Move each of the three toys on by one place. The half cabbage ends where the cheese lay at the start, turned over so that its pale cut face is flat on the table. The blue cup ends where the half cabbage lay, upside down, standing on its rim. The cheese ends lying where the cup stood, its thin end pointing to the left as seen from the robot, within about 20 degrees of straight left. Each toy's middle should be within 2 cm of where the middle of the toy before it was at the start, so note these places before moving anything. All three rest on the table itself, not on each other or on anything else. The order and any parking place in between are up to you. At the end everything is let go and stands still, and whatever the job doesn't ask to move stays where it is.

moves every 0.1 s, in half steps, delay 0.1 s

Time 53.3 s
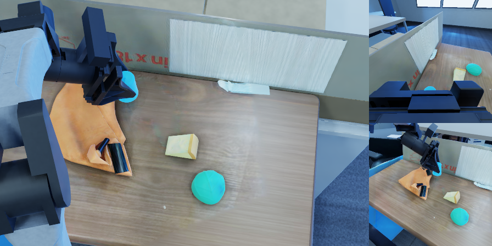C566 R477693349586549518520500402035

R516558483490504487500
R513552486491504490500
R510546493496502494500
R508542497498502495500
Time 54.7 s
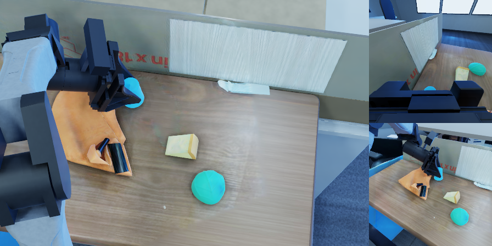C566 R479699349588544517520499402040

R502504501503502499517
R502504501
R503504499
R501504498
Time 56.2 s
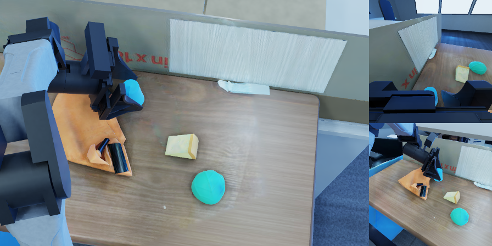C566 R479700349589543517519500402065

R494384513500486500505
R493388516510480502500
R494404495507476503500
R496422470500474500500
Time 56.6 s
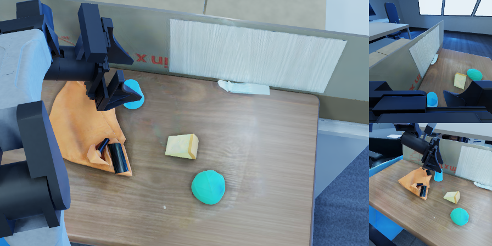C566 R479686350587543523525502403074

R497444463494474499500
R493456466491472500500
R490466478491478500500
R490470487493484501500
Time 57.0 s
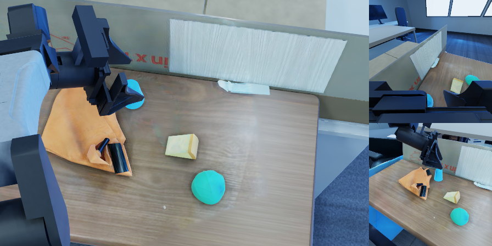C566 R480682346585542531533502406074

R489474495497490503500
R490474498501492503500
R489474500503492503500
R489474500503494503500
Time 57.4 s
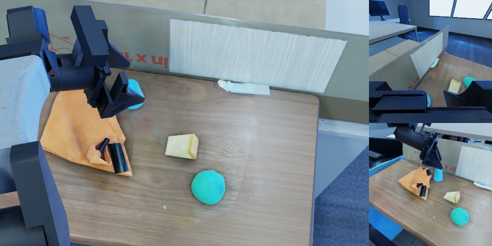C566 R480682345585543532536498407074

R489474500503494503500
R493482501
R495490502
R497498501
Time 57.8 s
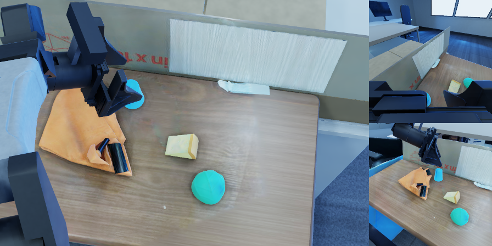C566 R479679344583543535539499408074

hold
hold
hold
hold
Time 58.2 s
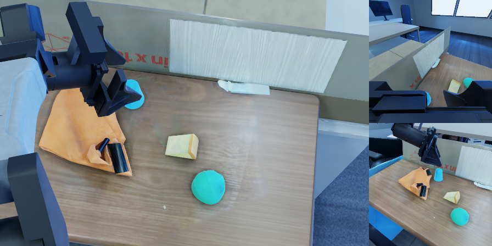C566 R479679344583544535539499408074

hold
hold
hold
hold
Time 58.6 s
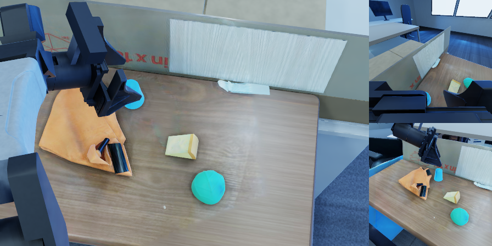C566 R479679344583544535539499408074

hold
hold
hold
hold
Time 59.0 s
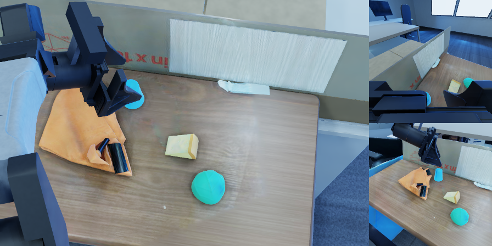C566 R479679344583544535539499408074

done
